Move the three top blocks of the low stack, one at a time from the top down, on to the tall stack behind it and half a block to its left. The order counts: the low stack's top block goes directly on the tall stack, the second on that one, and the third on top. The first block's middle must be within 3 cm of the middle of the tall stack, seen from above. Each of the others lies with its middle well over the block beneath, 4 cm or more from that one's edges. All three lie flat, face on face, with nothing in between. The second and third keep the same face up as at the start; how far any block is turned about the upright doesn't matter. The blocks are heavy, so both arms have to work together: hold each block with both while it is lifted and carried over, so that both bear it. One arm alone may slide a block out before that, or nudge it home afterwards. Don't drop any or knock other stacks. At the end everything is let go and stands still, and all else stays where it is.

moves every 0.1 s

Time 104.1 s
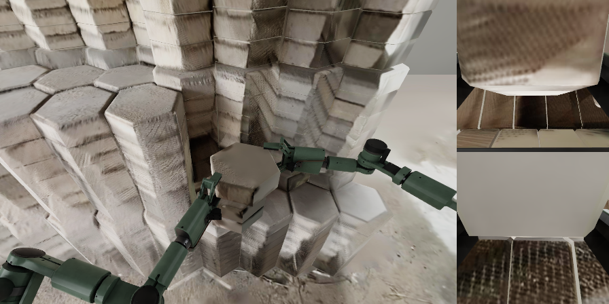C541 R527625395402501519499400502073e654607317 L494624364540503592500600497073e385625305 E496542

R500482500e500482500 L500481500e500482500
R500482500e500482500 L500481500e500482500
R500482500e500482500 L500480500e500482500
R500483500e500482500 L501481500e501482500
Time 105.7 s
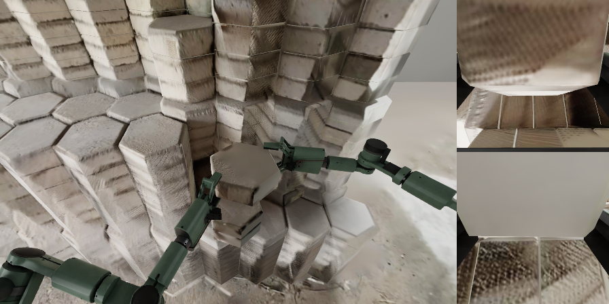C541 R525624386402501519499400501073e652607308 L492624355540503592500600497073e383624296 E496542

R500482500e500482500 L500481500e500482500
R500482500e500482500 L500481500e500482500
R500483500e500482500 L501481500e501482500
R500483500e500482500 L500481500e501482500
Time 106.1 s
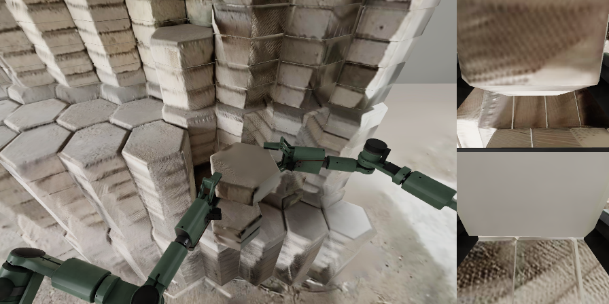C541 R527626389402501518499400501073e655608312 L494626358539503592500600497073e386626297 E496542

R500482500e500482499 L500480500e500482500
R500482500e500482499 L500481500e500482500
R500482500e501482500 L500481500e500482500
R500482499e501482499 L500481500e501482500
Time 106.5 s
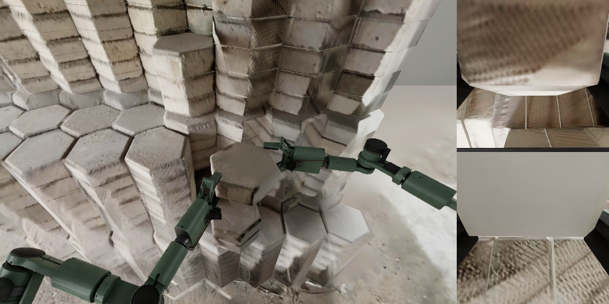C542 R524628390402501519499400501073e652610312 L491627359540503592500600497073e382628299 E496542

R500483499e500482499 L500481500e500481500
R500482500e500481500 L500480499e501481500
R500482500e500482500 L500480500e500482500
R500483500e500482500 L500481500e500482500
